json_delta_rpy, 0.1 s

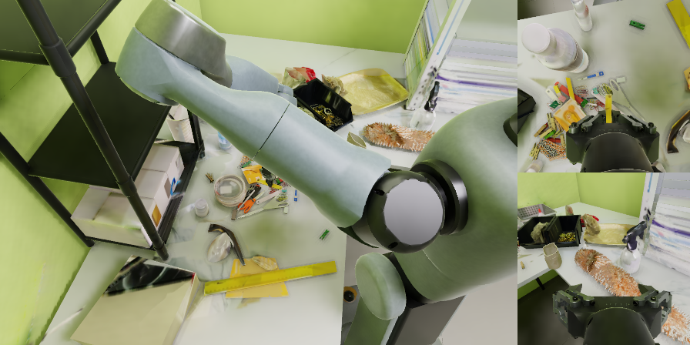R 300 -321 128, 78 24 -57, 27 -96 -4, 103. L 361 247 68, 1 1 -100, -79 62 -1, 12. Camera -179 441 875, 58 -17 -80, -28 -96 0

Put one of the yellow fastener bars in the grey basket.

{"left": {"position": {"x": 1.6, "y": -0.4, "z": 0.5}, "rotation": {"roll": 0.0, "pitch": -0.2, "yaw": 0.1}, "grip": 0.00}}
